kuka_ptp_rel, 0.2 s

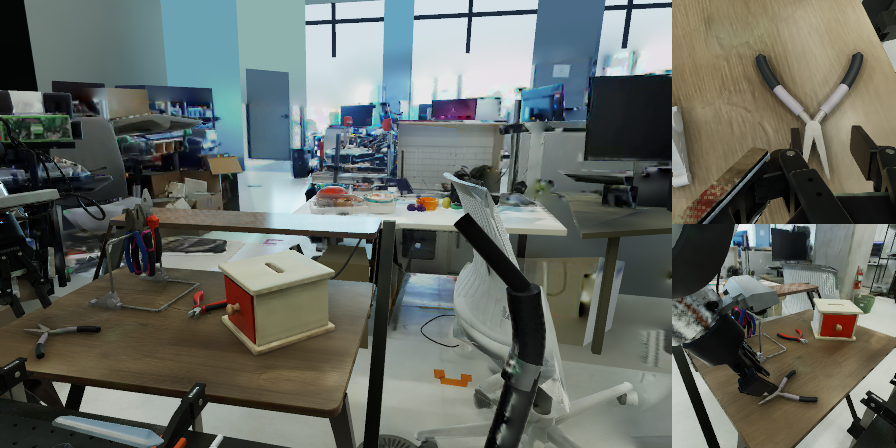R joints 24 49 17 -90 -35 104 -19, 491 284 51, -13 -55 -82, -97 23 1, 41. Camera -56 -398 373, 94 25 -25, 26 -97 0

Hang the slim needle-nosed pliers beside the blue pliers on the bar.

PTP_REL {A1 -0.39, A2 0.90, A3 -0.09, A4 -0.40, A5 -0.67, A6 1.17, A7 0.42}
GRIP(40.3)
